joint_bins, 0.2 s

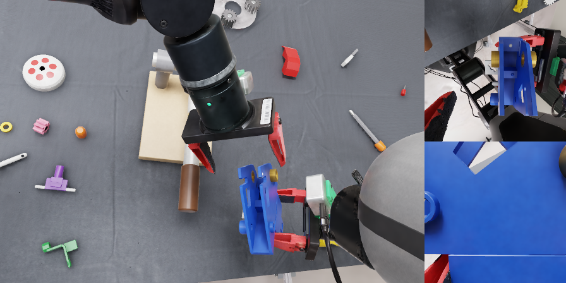R joints 0 135 -17 -82 -54 65, 189 -4 222, 23 90 -38, 87 -36 -33, 64. L joints -49 147 -56 -39 61 -66, 255 48 309, -48 -48 -73, -10 -80 59, 91. Camera 153 198 700, 31 -25 -92, -10 -97 24

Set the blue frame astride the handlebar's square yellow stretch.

128 128 128 128 128 128 66 128 132 128 130 127 125 144
